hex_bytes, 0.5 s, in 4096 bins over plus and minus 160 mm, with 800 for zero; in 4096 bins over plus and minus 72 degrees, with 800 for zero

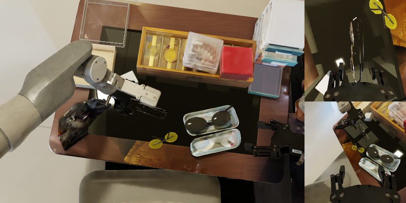R 243 931 103, -80 54 25, 54 46 71, 69. L -53 1114 221, 39 91 -15, -37 1 -93, 51. Camera 1157, 0 98 19, 100 0 0

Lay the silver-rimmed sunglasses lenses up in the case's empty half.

80080080080080080001C8007F88758068067FC824
